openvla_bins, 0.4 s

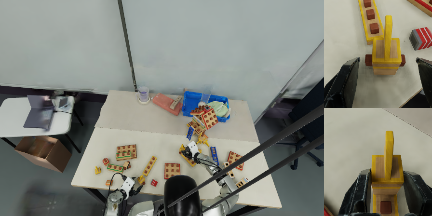R 142 267 1032, -56 -13 82, 77 -46 45, 31. L -135 414 906, 55 -16 82, 76 50 -41, 56. Camera 1016, 3 -66 -75

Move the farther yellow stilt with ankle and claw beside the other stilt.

128 128 128 128 128 128 0 132 127 135 128 129 128 173
